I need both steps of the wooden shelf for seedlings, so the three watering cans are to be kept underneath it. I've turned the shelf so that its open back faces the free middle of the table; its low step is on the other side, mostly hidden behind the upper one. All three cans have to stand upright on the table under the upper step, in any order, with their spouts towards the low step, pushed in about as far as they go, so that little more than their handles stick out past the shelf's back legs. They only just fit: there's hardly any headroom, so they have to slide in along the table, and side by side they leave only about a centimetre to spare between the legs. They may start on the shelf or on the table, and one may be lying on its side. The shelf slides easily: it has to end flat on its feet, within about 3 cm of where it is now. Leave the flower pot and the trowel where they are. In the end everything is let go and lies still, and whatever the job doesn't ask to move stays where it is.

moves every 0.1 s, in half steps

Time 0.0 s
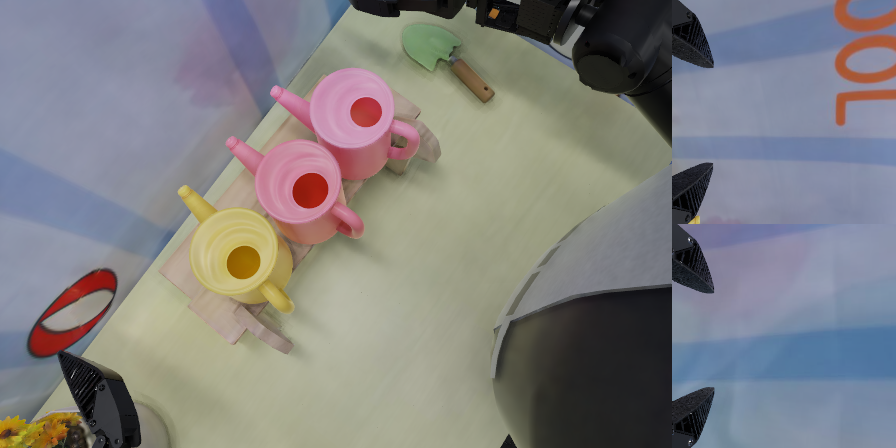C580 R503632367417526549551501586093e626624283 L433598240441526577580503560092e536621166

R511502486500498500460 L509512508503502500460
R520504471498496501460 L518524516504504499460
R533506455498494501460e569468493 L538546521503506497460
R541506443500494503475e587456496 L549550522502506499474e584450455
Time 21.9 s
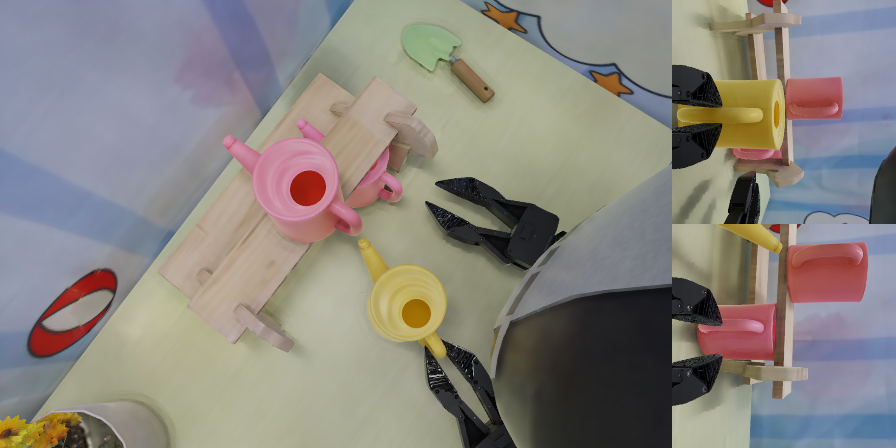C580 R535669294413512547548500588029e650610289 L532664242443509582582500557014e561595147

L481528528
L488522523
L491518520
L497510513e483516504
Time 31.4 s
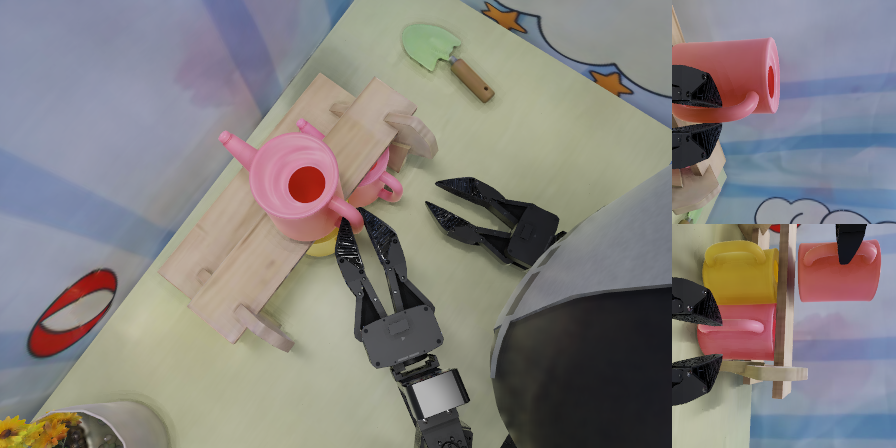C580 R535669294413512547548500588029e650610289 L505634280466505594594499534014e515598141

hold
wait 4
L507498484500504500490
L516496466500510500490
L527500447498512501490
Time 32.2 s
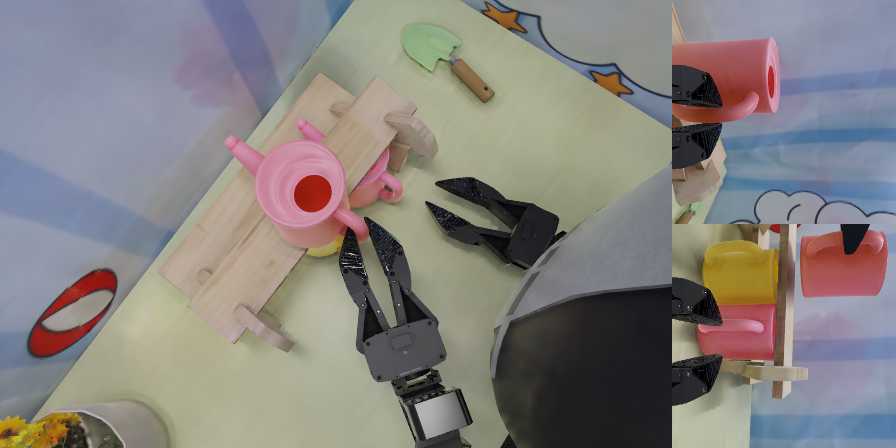C580 R535669294413512547548500588029e650610289 L508632276470504595595499530014e513594139

L532502438498512501490
L529508443497510500490
L527516445497506500490
L531520439
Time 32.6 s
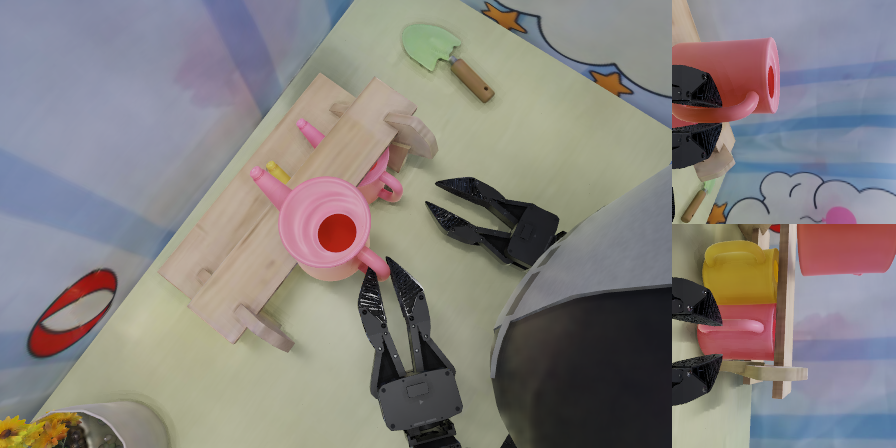C580 R535669294413512547548500588029e650610289 L514632264475504597597500525014e508586135

L530524445
L530534448e524490488
L530542445
L525544451
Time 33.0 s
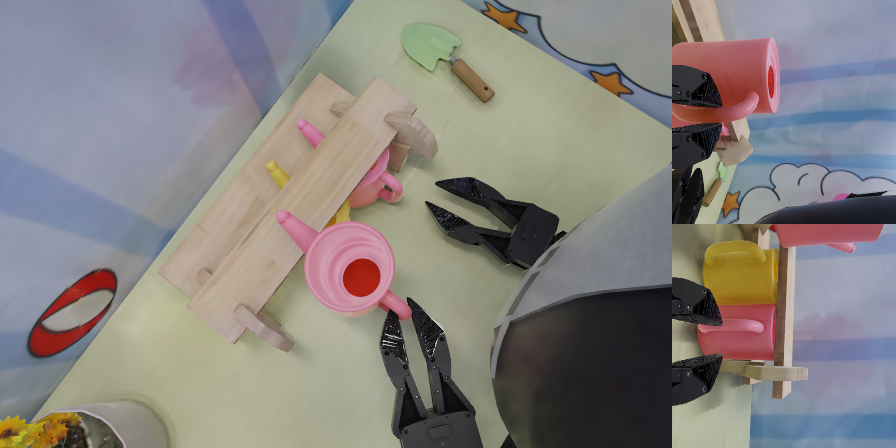C580 R535669294413512547548500588029e650610289 L520638254476504597597500524014e512584134

L520548458497496500490
L520554458
L517554463
L510556468
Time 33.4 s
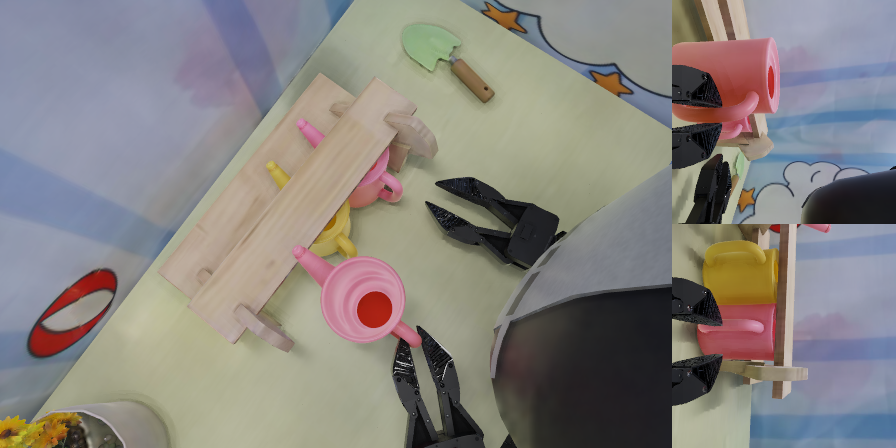C580 R535669294413512547548500588029e650610289 L524648246475505597597500525014e518588134

L508562468
L509562472
L502556480
L499550486
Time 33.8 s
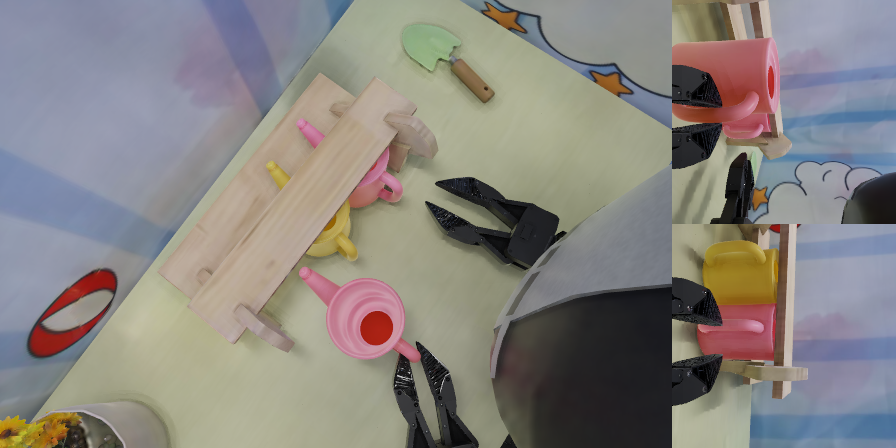C580 R535669294413512547548500588029e650610289 L525659241474505597597500526014e523595137

L496546488
L495536491
L497528493
L497516497
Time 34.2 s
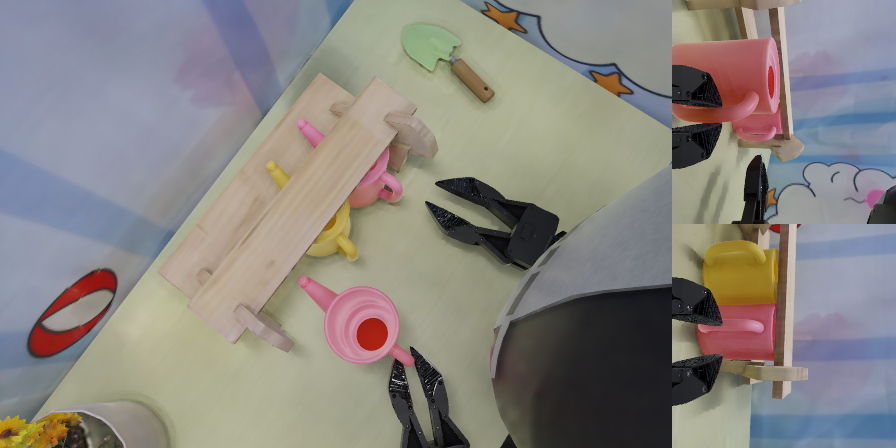C580 R535669294413512547548500588029e650610289 L524666239474505597597500526014e525599141

L496514498
L494514499
L494516499
L496512498
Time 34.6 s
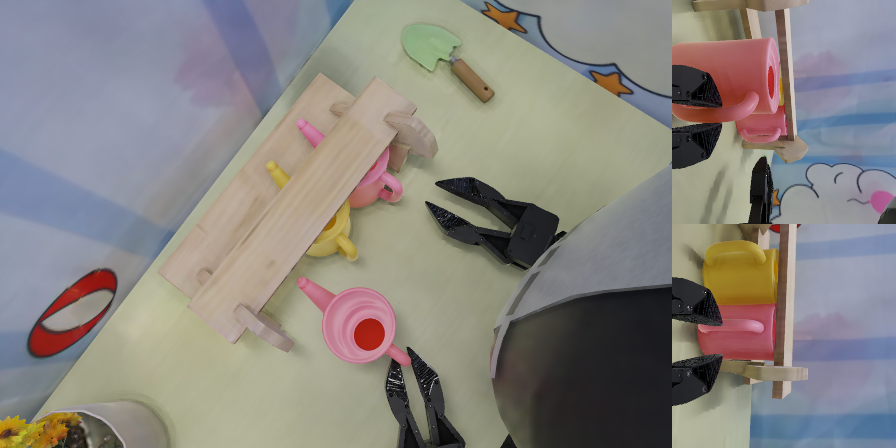C580 R535669294413512547548500588029e650610289 L523668239474505597597500526014e525601142

L496512498
L494514499
L494512499
L497506500e510504502
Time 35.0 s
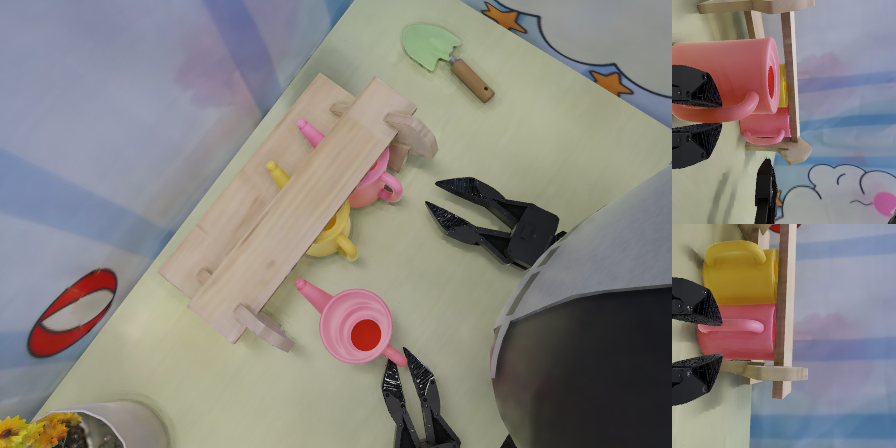C580 R535669294413512547548500588029e650610289 L522670238475505597597500525014e525603143

Le510500500
L496500498
hold
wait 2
L490502503
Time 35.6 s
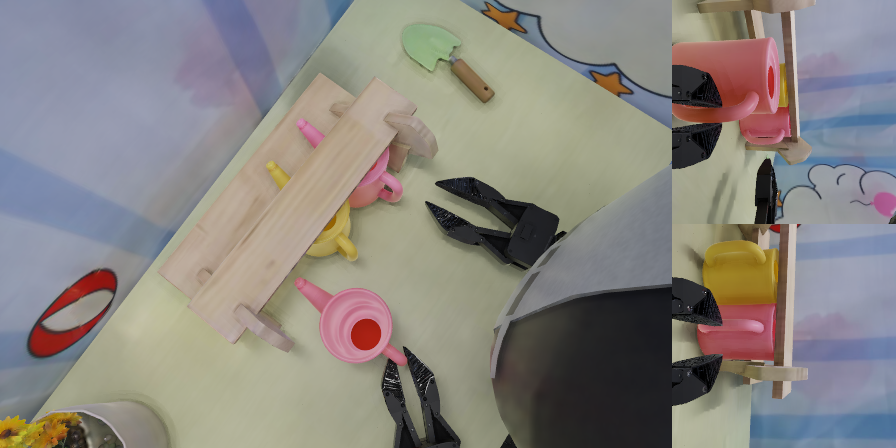C580 R535669294413512547548500588029e650610289 L522670239474505596597500526014e526603144

L479502509
L464504516
L455504521500504500490
L458504521
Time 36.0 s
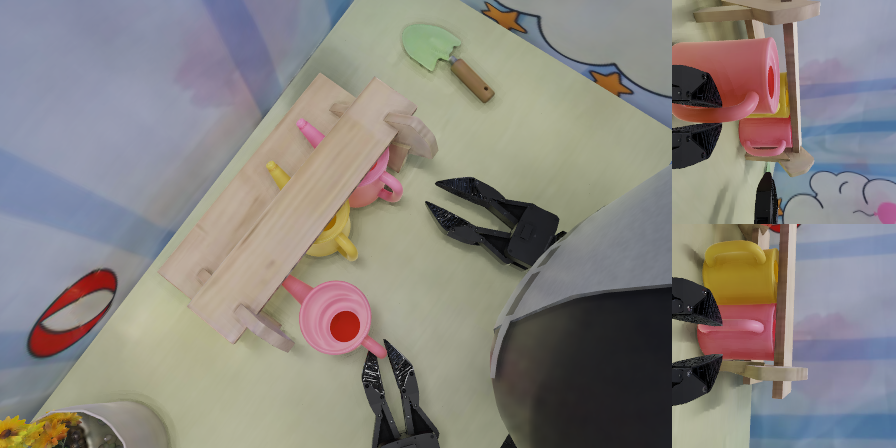C580 R535669294413512547548500588029e650610289 L514672241475506597597500525014e522604144

L464502519
L477502513
L482502509
L492502506500502500514
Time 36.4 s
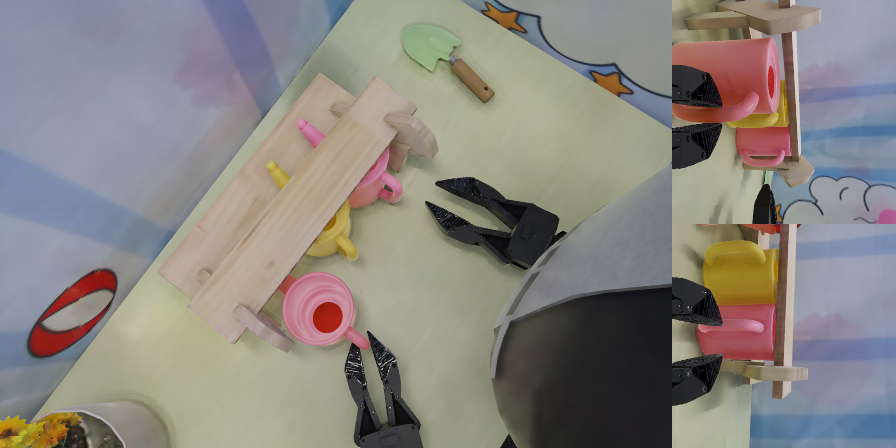C580 R535669294413512547548500588029e650610289 L510672244476505597597500525014e519604145

L498502501500502500510
L500502500500500500507
hold
hold
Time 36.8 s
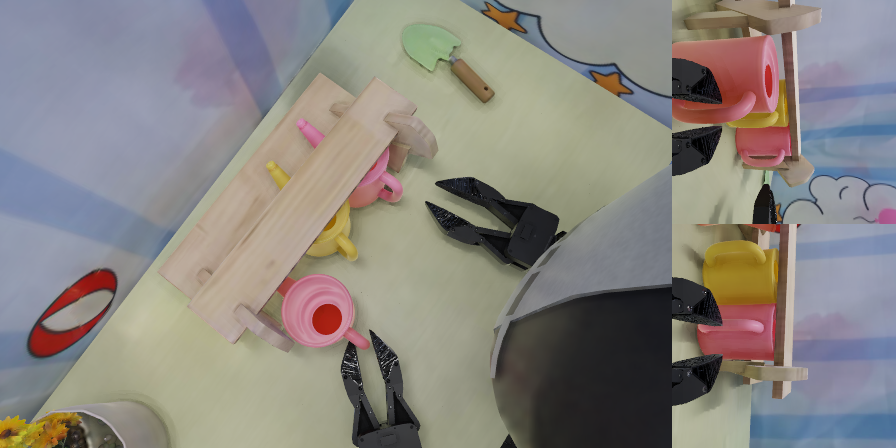C580 R535669294413512547548500588029e650610289 L509672244476505597597500524022e519605146

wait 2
L498504501500492500500
L498506501500484500500
L498504501499472498500
L496504498497464500500
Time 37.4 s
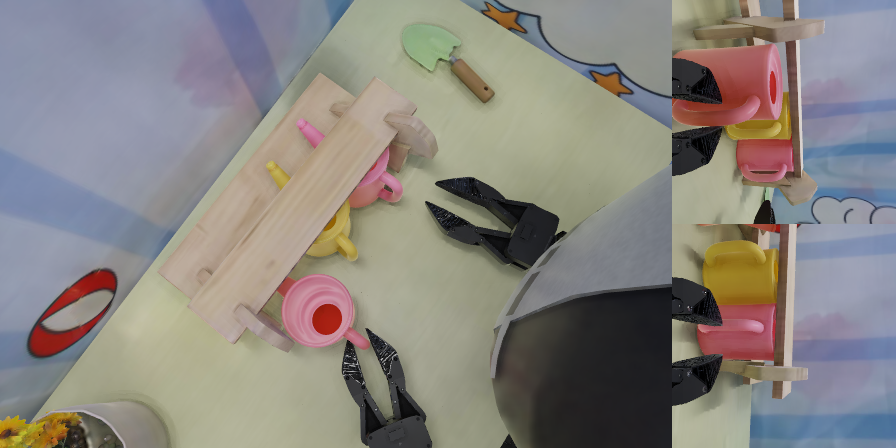C580 R535669294413512547548500588029e650610289 L509673244462506592592500538022e526606146

L497498500499462498500
L494498499499460498500
L494498499499462498500e585504516
L494500499499462498500e586504523
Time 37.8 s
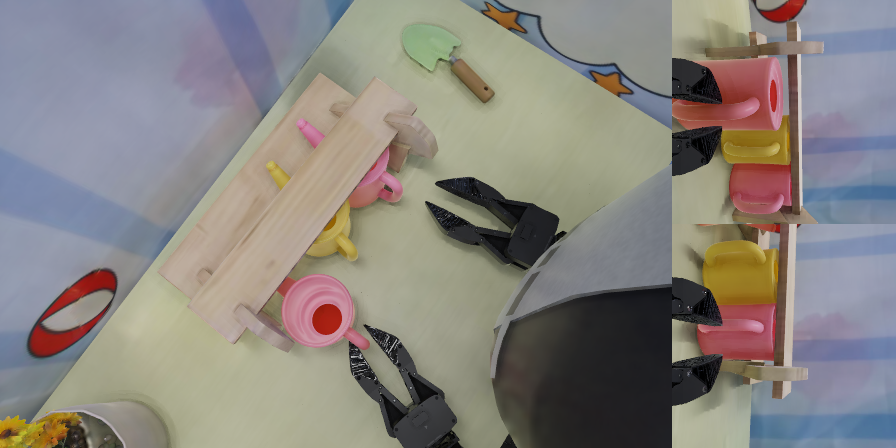C580 R535669294413512547548500588029e650610289 L508673244438507578578500562022e541607149

L489500496499460498500
L490500498500460497500
L484498505500472497500
L480498514499484498500
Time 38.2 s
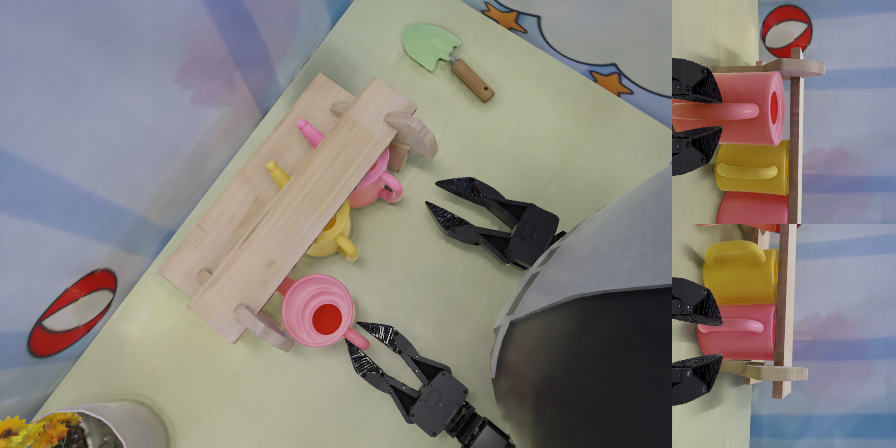C580 R535669294413512547548500588029e650610289 L505673245422509562562500578022e552609155

L462498520500492500500
L454498532
L448496537
L454494532
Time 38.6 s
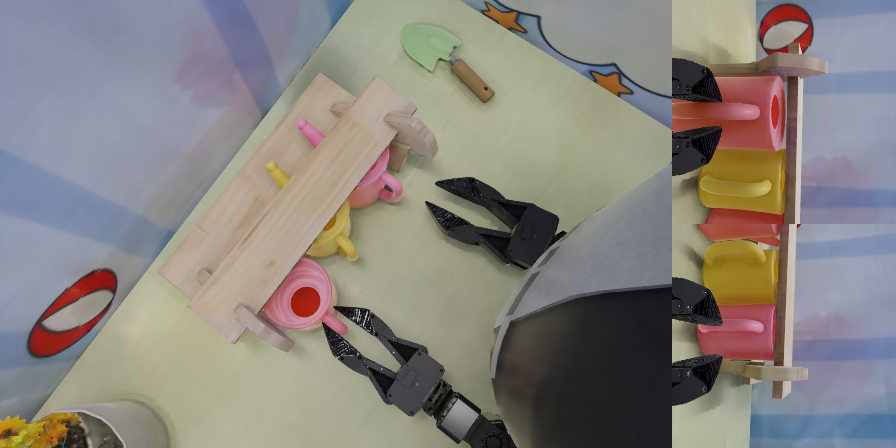C580 R535669294413512547548500588029e650610289 L497673251421509560560499580022e551611157

L468496524
L474496519
L475498517
L477496516e478508502
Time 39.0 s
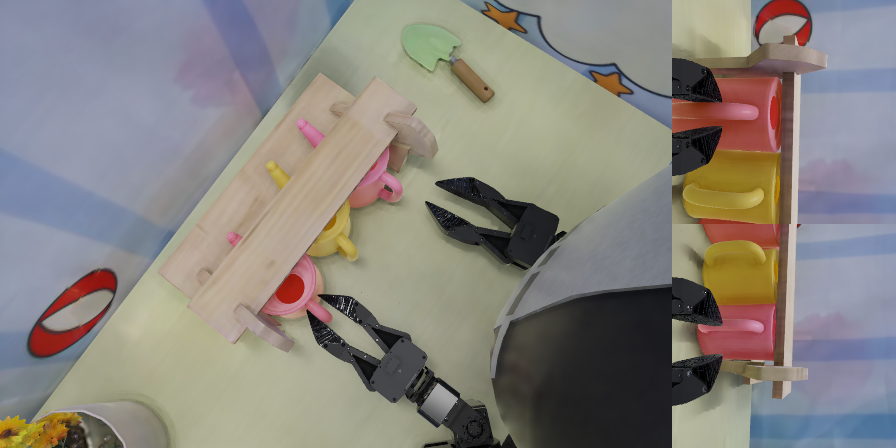C580 R535669294413512547548500588029e650610289 L492673255420509560560499580022e548613158

L482498512e479508499
L486498511
L492498509
L493498508
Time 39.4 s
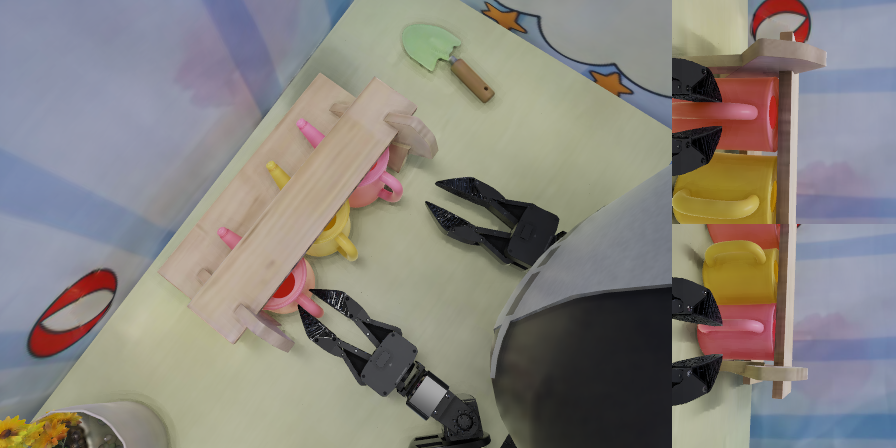C580 R535669294413512547548500588029e650610289 L489673256420509560560500580022e546614158

L491500508
L489500509
L489498509
L494498505
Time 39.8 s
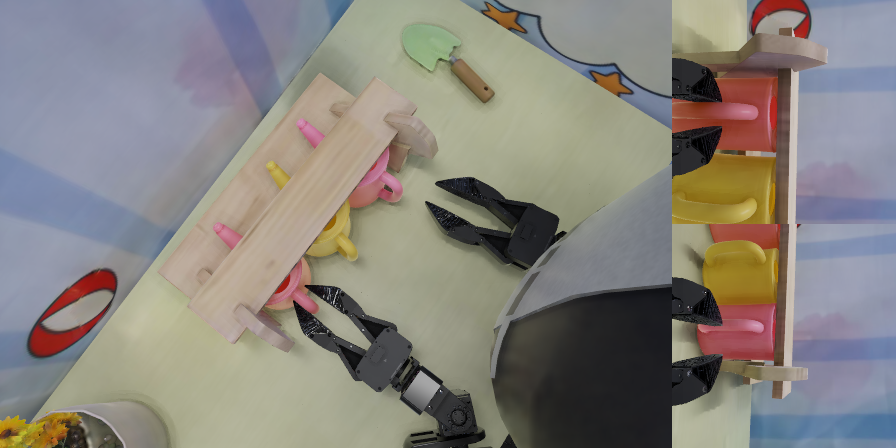C580 R535669294413512547548500588029e650610289 L487673258420509560560499580022e545614159

hold
hold
hold
L508498494500502500515
L517498486500504500515
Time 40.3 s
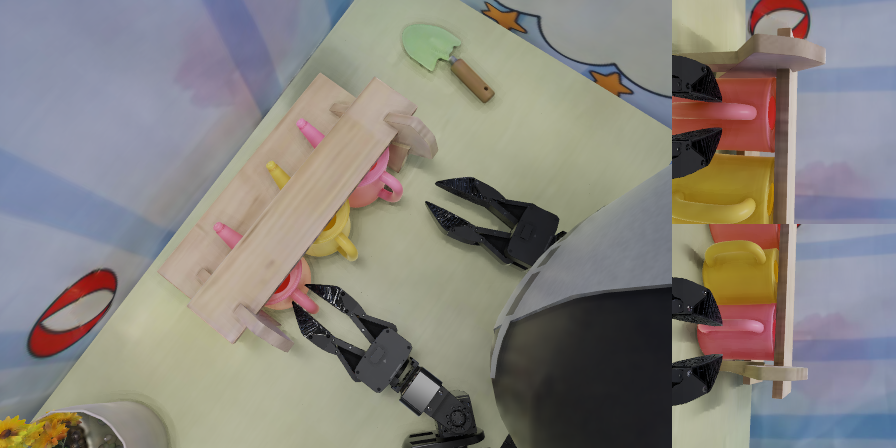C580 R535669294413512547548500588029e650610289 L488672257421508561561499579029e545614158

L536498471498506501523
L547500462497510500517
L533506471497506497511
L527502476499506498500
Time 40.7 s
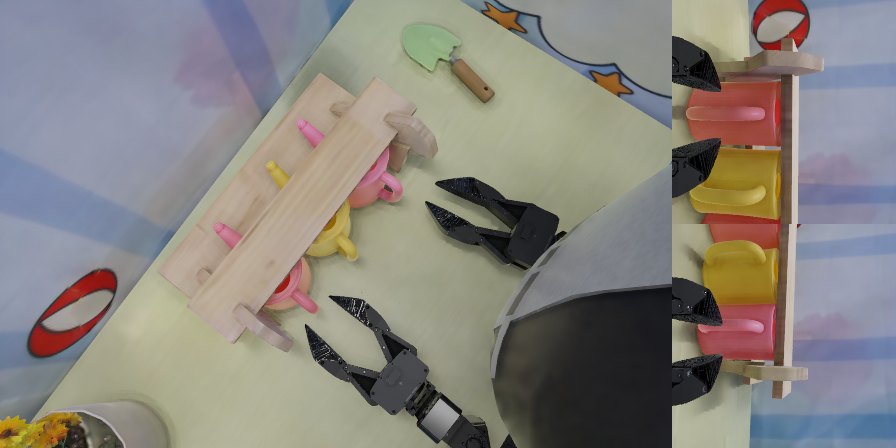C580 R535669294413512547548500588029e650610289 L494672252424508564564500576048e545611154

L528494475500506500500
L531498472499506498500
L527500476
L520500481500504500500
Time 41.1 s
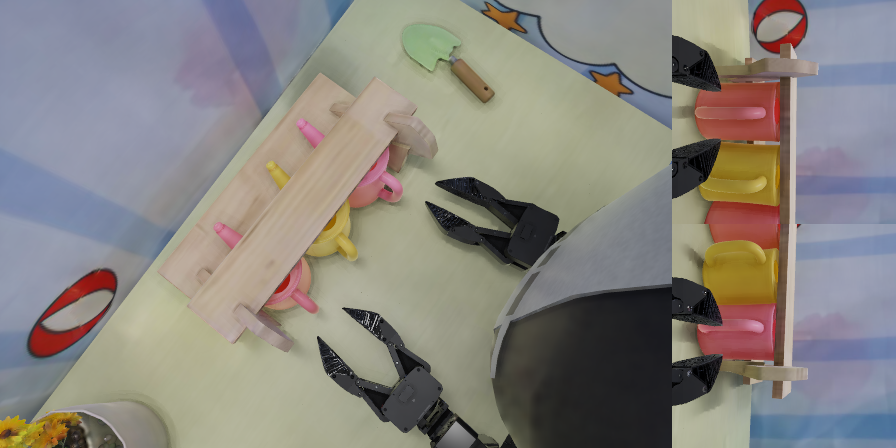C580 R535669294413512547548500588029e650610289 L499671248426508567567500574049e545608151

L517500483
L514500486
L513500487499502498500
L513500487
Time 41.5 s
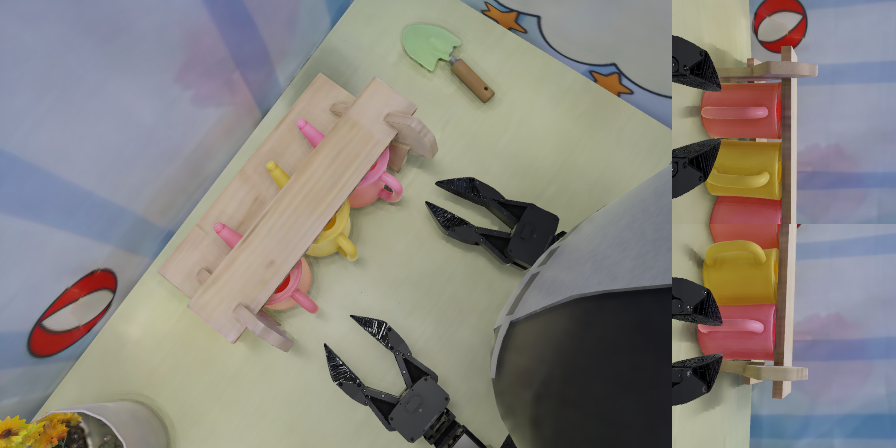C580 R535669294413512547548500588029e650610289 L501670245427508568568500573049e545607150

L511500488
L512498490500502500500
L509500492
L505502493
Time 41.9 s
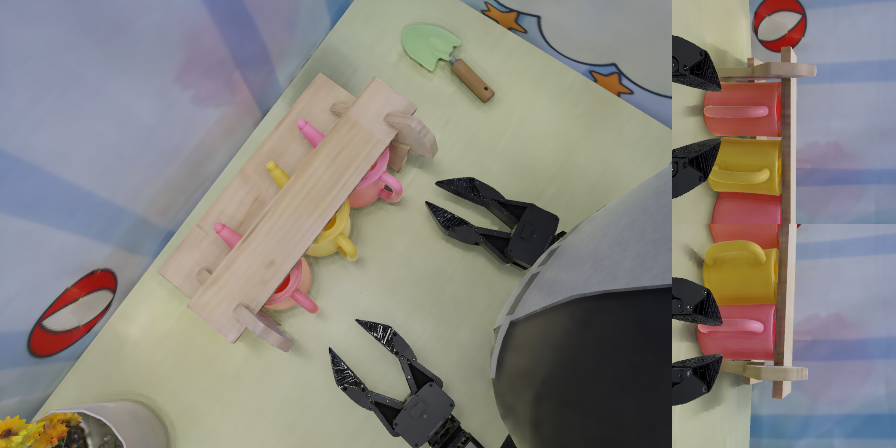C580 R535669294413512547548500588029e650610289 L502670244428508569569500572049e545606149

L502502496
L502502496
L503502497
hold
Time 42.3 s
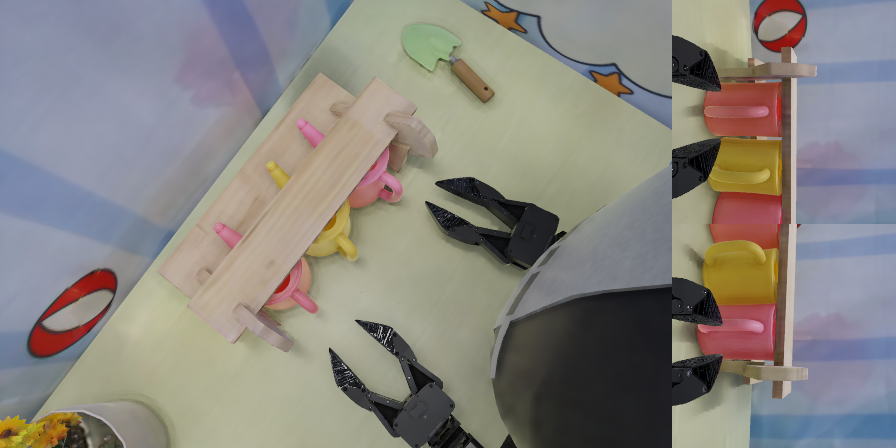C580 R535669294413512547548500588029e650610289 L502670244428508569569500572049e545606149

hold
hold
hold
hold
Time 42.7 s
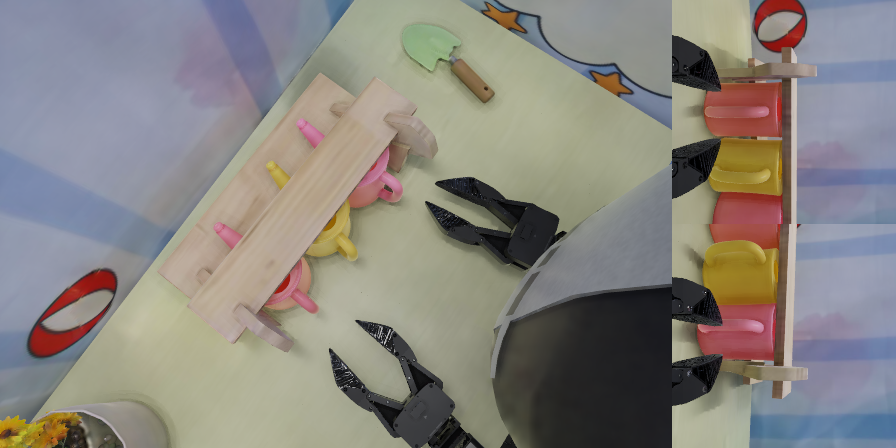C580 R535669294413512547548500588029e650610289 L503670244428508569569500572049e545606149

hold
hold
hold
hold
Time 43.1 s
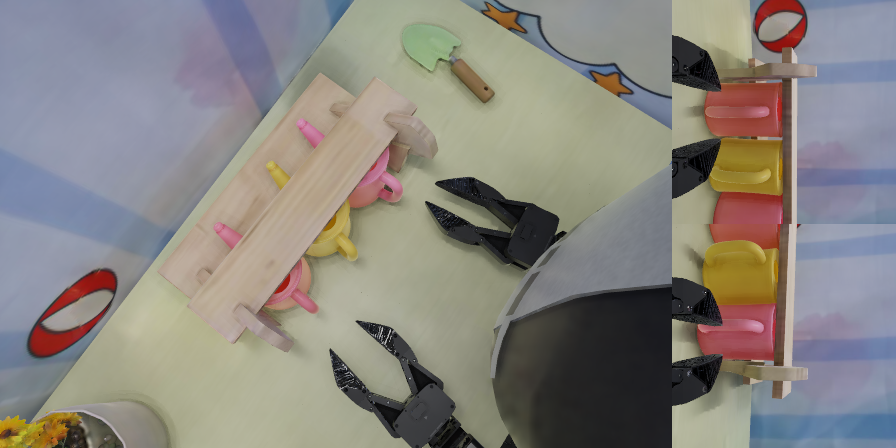C580 R535669294413512547548500588029e650610289 L503670244428508569569500572049e545606149

done
